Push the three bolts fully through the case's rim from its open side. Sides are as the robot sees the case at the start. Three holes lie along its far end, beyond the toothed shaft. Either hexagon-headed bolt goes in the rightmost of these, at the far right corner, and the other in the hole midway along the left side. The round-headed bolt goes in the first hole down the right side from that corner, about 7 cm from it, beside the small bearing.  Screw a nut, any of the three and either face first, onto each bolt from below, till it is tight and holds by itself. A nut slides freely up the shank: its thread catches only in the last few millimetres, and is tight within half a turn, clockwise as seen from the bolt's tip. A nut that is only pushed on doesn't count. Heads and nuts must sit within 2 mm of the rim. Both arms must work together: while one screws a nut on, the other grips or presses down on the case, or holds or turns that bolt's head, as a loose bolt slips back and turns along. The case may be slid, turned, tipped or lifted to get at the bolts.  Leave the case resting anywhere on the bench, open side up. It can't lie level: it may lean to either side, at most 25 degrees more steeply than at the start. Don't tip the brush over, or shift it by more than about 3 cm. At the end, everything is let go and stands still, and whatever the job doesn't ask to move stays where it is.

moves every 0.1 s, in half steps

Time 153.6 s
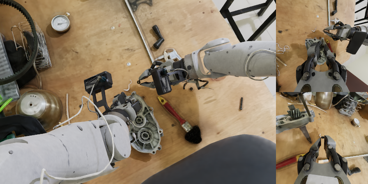C575 R499740319410541486472471591010e598653300 L494721302522579557588458524008e454600244

L500502500492504499493
L499502502488504498493
L499502504487504495493e482502496
L498504506487506495493e484504496
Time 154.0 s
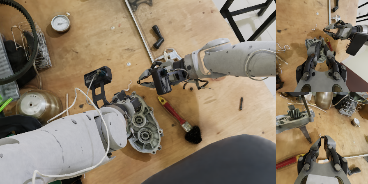C575 R499740319410541486472471591010e598653300 L494721302526583550588458524008e453599244

L499504504492504497493
hold
hold
hold
Le529490502
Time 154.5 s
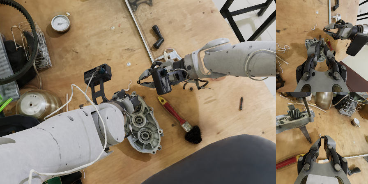C575 R499740319410541486472471591010e598653300 L494722303527583548587458524008e453599244

Le558480504
Le571478504
Le576482502
hold
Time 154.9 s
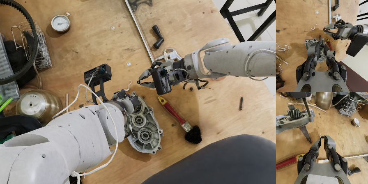C575 R499740319410541486472471591010e598653300 L494722303527584548588458524008e463597245

hold
hold
hold
hold
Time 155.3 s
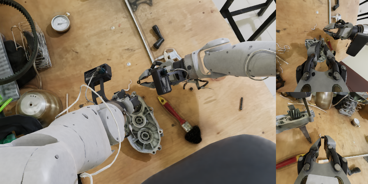C575 R499740319410541486472471591010e598653300 L494722303527584548588458524008e465596245

hold
hold
hold
L502504505494498500493
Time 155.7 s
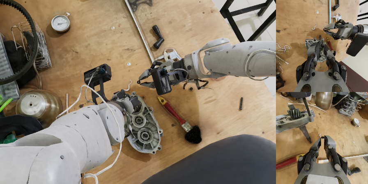C575 R499740319410541486472471591010e598653300 L493722303526584547588459525008e466596245

L503508510485496499493
L507510511495510507493e477516504
L509510510510524514493e481516506
L509510510512528515493
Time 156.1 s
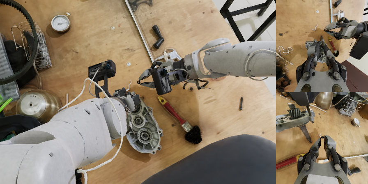C575 R499740319410541486472471591010e598653300 L494724304525586544593466516008e464598246

L507510509511532517493
L503510510511532517493e494514504
L503508510509532516493e482514504
L507508509508530513493
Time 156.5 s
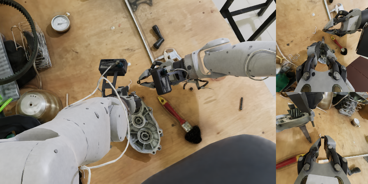C575 R499740319410541486472471591010e598653300 L494726305524587544597476493008e465600247

L507508509509532516493
L505508510507518509493e483516505
L504508508e458518504
L495504507499498485493
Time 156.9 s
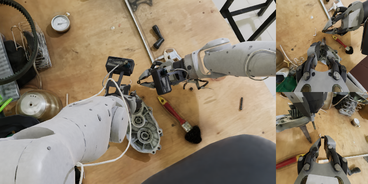C575 R499740319410541486472471591010e598653300 L495728306525586544596482479008e461603247

L485506505496498475493
L470510506496496475493
L468510505496498475493e433532492
L469510504497498473493e435536491
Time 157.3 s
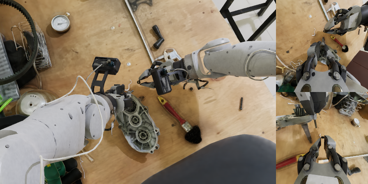C575 R499740319410541486472471591010e598653300 L491729307541581542591464480008e450608246

L470512506497496473493
L470514506496496475493
L470514506496496475493
L478510507498496487493
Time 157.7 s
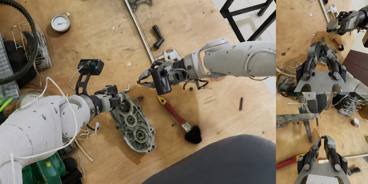C575 R499740319410541486472471591010e598653300 L486732307554574540584448483008e441616245

L481510506500498487493
L487506506500500483493
L479512505499496485493
L487506506499498491493
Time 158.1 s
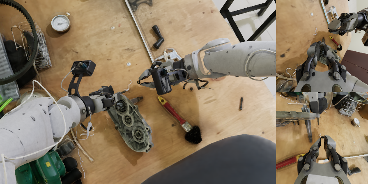C575 R499740319410541486472471591010e598653300 L483734308561569540578440484008e437622244

L488506504499498491493
L490504505500498489493
L487506506500498489493
L492504505500498489493
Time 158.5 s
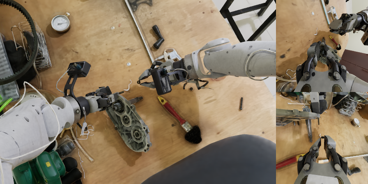C575 R499740319410541486472471591010e598653300 L481735308565565539574434485008e435626243

L492504505499498491493
L494502506
L494502504
L496500505
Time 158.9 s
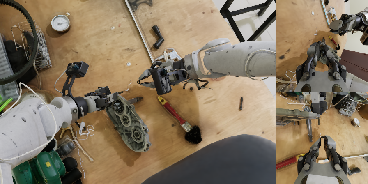C575 R499740319410541486472471591010e598653300 L481735308567563539572432486008e434628243

L496500505
L496500505
L496500505
L497498503
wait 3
R486506493
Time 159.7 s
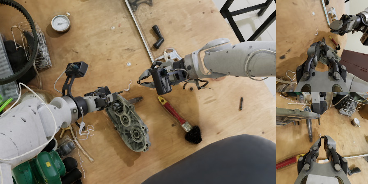C575 R498741319410541486472471591010e598653300 L481735308567563539572432486008e434628242

R471514485
R466516481
R471512485
R476510489
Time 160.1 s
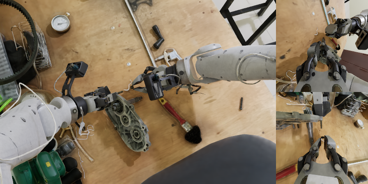C575 R493744316410541485472471591010e594656300 L481735308567563539572432486008e434628242

R485504495
R489504496500498500492
R488504498
R486504493
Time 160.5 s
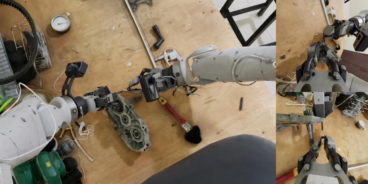C575 R491745315410542485471471591010e592657300 L481735308567563539572432486008e434628242

R486504493
R487504495
R489504496
R492502499
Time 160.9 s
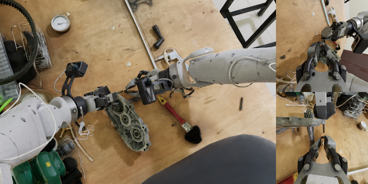C575 R489746313410542484471471591010e590658300 L481735308567563539572432486008e434628242

R496500501
hold
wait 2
R493490502503498499492
R487480500
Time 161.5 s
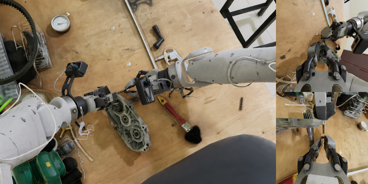C575 R488745313411542484470471591010e590657300 L481735308567563539572432486008e434628242

R486480497
R491488497
R498492499
R500490500
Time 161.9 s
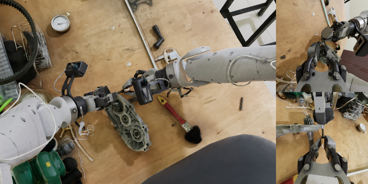C575 R486743313411543484470471591010e590656301 L480735308567563539572432486008e434628242

R497492501
R495498502
R496500501
R494502498
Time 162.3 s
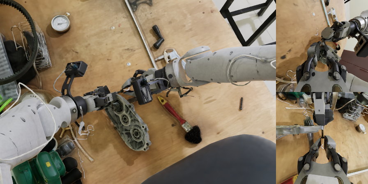C575 R486743313411542484470471591010e590656301 L480735308567563539572432486008e434628242

R497500497
R501496496
R501496498
R498496499
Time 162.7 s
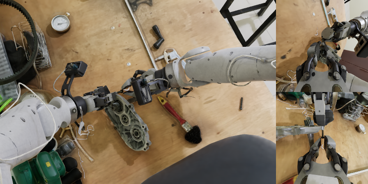C575 R486742313411542484470470591010e590656301 L480735308567563539572432486008e434628242

hold
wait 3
R489490494
R481482489
R483484489
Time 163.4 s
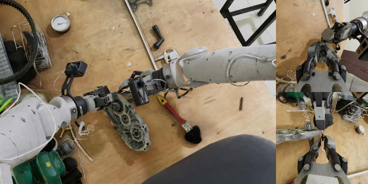C575 R484740311411542484470471591010e590655301 L480735308567563539572432486008e434628242

R489490494
R492494497
R493492495
R493492495
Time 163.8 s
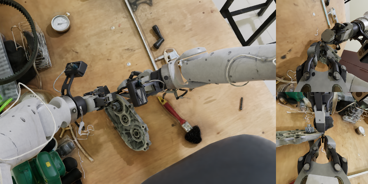C575 R483740311411543484470471591010e590654301 L480735308567563539572432486008e434628242

R494492498
R494492498
R494492498
R494492498
R494492498
R494494498
R494494498
R494494498
R494494498
R494494498
R494494498
R494494498
R495494496492492497492 L500502500517516511493
R495494496484484492492 L500502500537534522493
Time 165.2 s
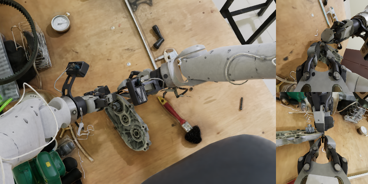C575 R483740311413545479466475591010e588654301 L480735308567563540574438474008e435628243

R494494498481480489492 L500502500542540526493
R492494497481480489492 L498502499539540527493
R492496499482480491492 L497502501539540527493
R492496499482480491492 L497502501541540528493
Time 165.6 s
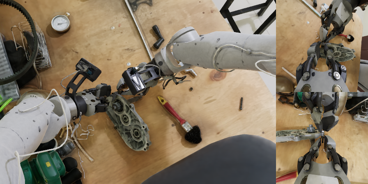C575 R483739310421548460451492587010e580654302 L481735308567563539569466437008e439626245

R492498499489490494492 L498504499541538528493
R491498501 L498504499542538526493
R496498499 L501502498540540525493
L501502498539540527493
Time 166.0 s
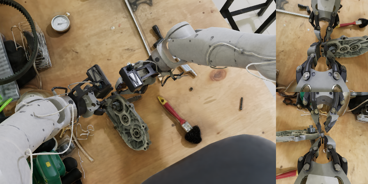C575 R483739310423548457449495586010e577655302 L480735308566564540554497416008e442626246

L501502498539540527493
L501502498539540527493
L501502498539540527493
L501502498539540527493
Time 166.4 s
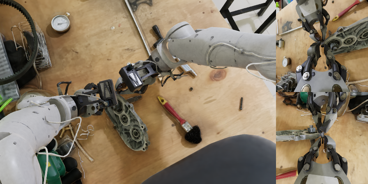C575 R483739310423548457449495586010e577655302 L480735308565564541521537409008e447625248

L501502498540542525493
L501502498542542526493
Re489494500 L503502499541540528493
Re489492502 L503502499539540527493
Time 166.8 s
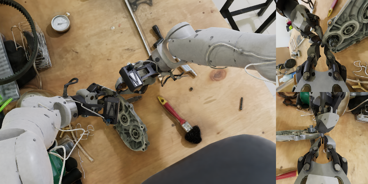C575 R483739310423548457449496586010e576654302 L480735308565564541486564424009e451625250

L501502498539540527493
L501502498541540528492e518500504
L503502499541540528492e518502504
L503502499540540525492
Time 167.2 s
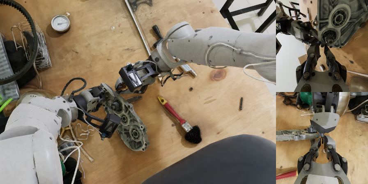C575 R482739310423548457449495586010e575654302 L480735308564564542453576456009e456625251

L503502499522524515492
L503504499505506504492
hold
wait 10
L503502499499500502514
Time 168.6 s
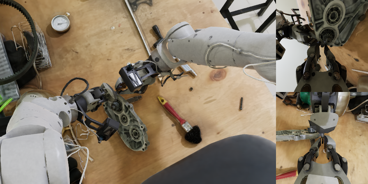C575 R482739310423548457449495586009e575653302 L480735308564564542448577463010e458625252

hold
hold
L503500499501502498493
L503502499501502498492
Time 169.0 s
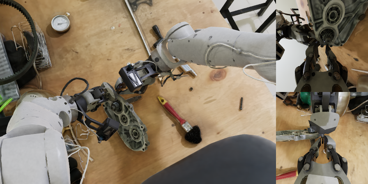C575 R482739310423548457449495586009e575653302 L479736308564564542447577463017e458625252

L503502499500502500494
L504500499
L504500499
L504500499
L504498499
L503498499
L503498499473474482500
L503500499447448466500e431494484
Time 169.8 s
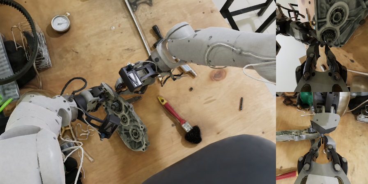C575 R482739310423548457449495586009e575653302 L479736308563566541459574446014e455624251

L503498499438438458500e430498481
L504496499439438457500
L504496499439440457500
L504496501438440458500
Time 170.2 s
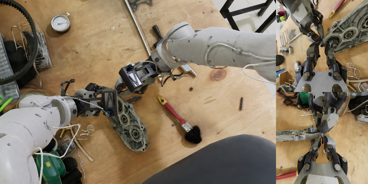C575 R482739310423548457449495586009e575653302 L480736308565566539512542410013e444625248

L503498503466464477500
L503500503494490494500
L503500503501498498487
L501500503501500498487
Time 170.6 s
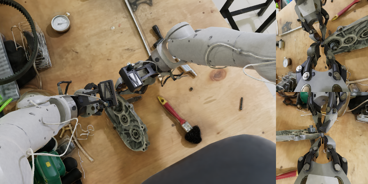C575 R482739310423548457449495586009e575653302 L480735308565565540523533408009e442625247

L502500501501500498492
L502500501500500500492
L502500501500498500492
hold
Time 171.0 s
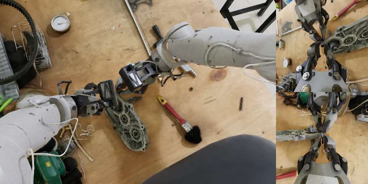C575 R483739310423548457449495586009e575653302 L480735308565565540523533408009e442625247

hold
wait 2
L502500501519518511492
L502498501539536523492
L502500501543542528492
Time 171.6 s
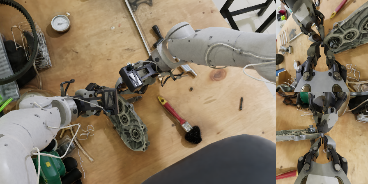C575 R483739310423548457449495586009e575653302 L480736308565565541503551414009e445625248

L502500501543544528492
L503498499543544528492
L503498499543542528493
L503500499524524515492
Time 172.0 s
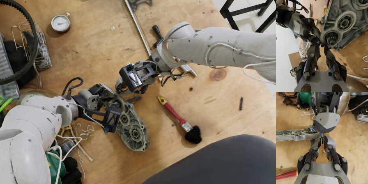C575 R483739310423548457449495586009e575653302 L480735308564564542471571436009e450624249

L501500498505508504492
hold
hold
hold
R498498499500498500514 L503500499500500500514
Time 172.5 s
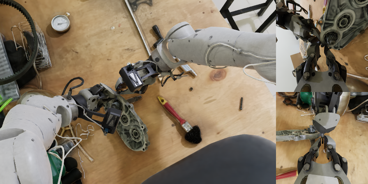C575 R483739310423548457449496586010e575653302 L480735308564565541467572439010e451624250

R498500499500498500507 L503500499500500500509
L500502500500500500505
L499504497
L499504497
L499504497
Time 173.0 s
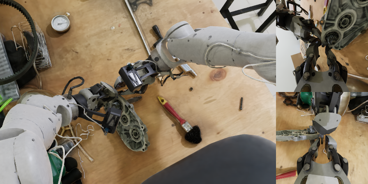C575 R482739310423548457449495586016e576653302 L480735309564564541467572439017e451623250

R520488509 L481488487
R541476521 L466470477
R564480530506498496500 L464446481
R580494525512494490500 L476432489
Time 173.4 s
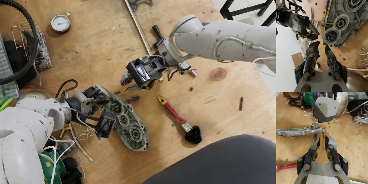C575 R489734312425548455446494584016e580649303 L477728304565564540467572439017e449617248

R558502517510496491500 L487452495
R558506510513494488500 L496452499
R576512502519488483500 L503440497
R576510506518488485500 L504434501
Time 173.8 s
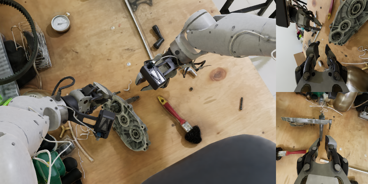C575 R500734312432557455440490579016e587642304 L478717303565564541467572439017e451606246

R576510506519488483500 L506434502
R582512502521486482500 L507430498
R575508504518488485500 L506436500
R576508506519488483500 L506436500
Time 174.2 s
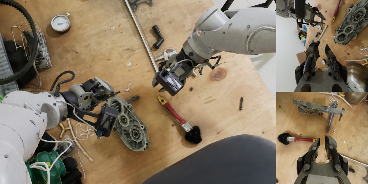C575 R514735311443569456430487571016e594635304 L480704302565565540467572439017e453595242

R582508504521486482500 L507430498
R575506504518488485500 L506434500
R575506504518490485500 L499464504478476485500
R582510504521488484500 L495488502453454470500
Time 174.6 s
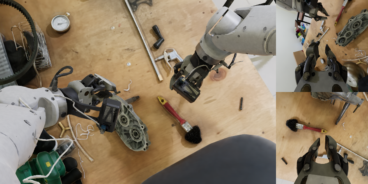C575 R528736310455580461422486561016e601628302 L482695302565565539479565426017e454588237

R573508503518488485500 L495494507457454472500
R573506503518488485500 L496494505457454472500
R580506502521486484500 L494496504452448468500
R576506502518490485500 L494496504457454472500
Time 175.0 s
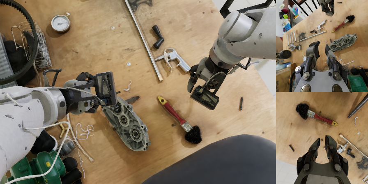C575 R541737310467589468415486550016e608623299 L482695302565565539520535409017e448588235

R574506501518490485500 L495498502455456471500
R581506500521486482500 L495498502450450469500
R573506499516488485500 L494498504456454474500
R573504499516490486500 L495498502457454472500
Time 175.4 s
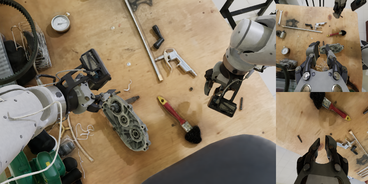C575 R555737309479595477409489540016e614619295 L482694303566564539554495416017e446588235

R580506502521488484500 L496500501450450469500
R573506499518488485500e523476478 L494502500455456473500
R571504498518488485500e518474481 L494500500455456473500
R580504502521486484500 L494500500448450468500
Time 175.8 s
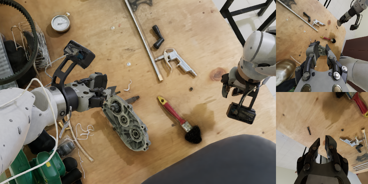C575 R567738309489599487405493530016e619615291 L482694303567563539572460443017e447588235

R571504498517488487500 L494500500455456473500e476504491
R563514497515490488500 L493500502479480488500e459506485
R562524499516490486500 L497496503498494495500
R543520499510496491500 L497498501
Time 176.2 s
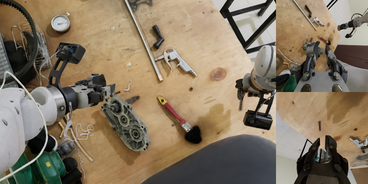C575 R580740308499600499402499520016e623613288 L482694303567563539575443466017e442589234

R520526497e493508508 L496498499
R512536502e486516516 L496498499e469508487
R515540501 L494498500e463510484
R512524502
